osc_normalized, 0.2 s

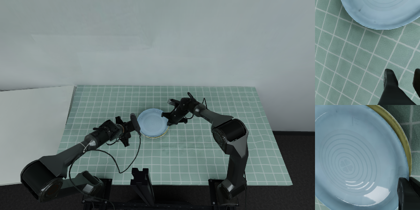R 331 -45 53, 2 34 -94, -9 -94 -34, 2. L 246 172 118, 39 -9 -92, -87 -36 -34, 28. Camera -113 3 920, 55 2 -84, 3 -100 -1

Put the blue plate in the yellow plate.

[0.002, -0.004, -0.030, 0.000, 0.000, 0.000, 1.00, 0.000, 0.000, 0.000, 0.000, 0.000, 0.000, 0.43]
